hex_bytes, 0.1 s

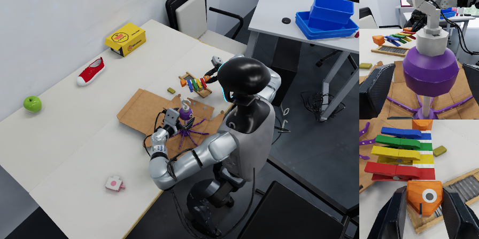R 134 859 872, -85 48 -23, -25 1 97, 34. L 24 813 623, 59 10 80, 80 -2 -60, 79. Camera 958, 0 81 59, 100 0 0

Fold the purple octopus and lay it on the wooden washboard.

800800800800800800C187FF80080880880F801819
